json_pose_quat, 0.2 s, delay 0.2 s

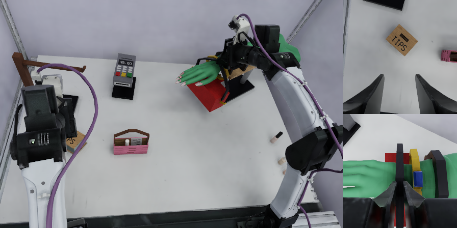R 525 -158 288, 76 41 -51, 47 -88 0, 12. L 272 353 243, 75 10 -65, 14 -99 1, 46. Camera -118 200 859, 56 -21 -80, -11 -98 18
{"right": {"position": [0.525, -0.158, 0.288], "rotation": [0.122, -0.843, -0.209, -0.480], "gripper": 0.012}, "left": {"position": [0.272, 0.353, 0.243], "rotation": [0.026, -0.905, -0.067, -0.418], "gripper": 0.046}}

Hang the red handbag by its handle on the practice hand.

{"right": {"position": [0.528, -0.159, 0.282], "rotation": [0.119, -0.846, -0.209, -0.475], "gripper": 0.000}, "left": {"position": [0.271, 0.353, 0.242], "rotation": [0.026, -0.906, -0.067, -0.417]}}
